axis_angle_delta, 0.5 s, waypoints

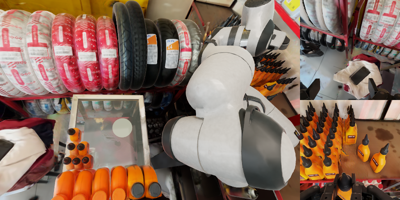R 186 -755 476, -31 -62 -72, -92 38 7, 26. L 347 548 569, 46 -2 -89, 1 -100 3, 89. Camera 57 6 876, 33 -40 -86, -46 -86 23

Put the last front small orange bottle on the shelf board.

right position: -6.5 -6.4 -3.3; rotation: -0.10 0.06 -0.99 16.8; gripper: 0.0
left gripper: 9.0
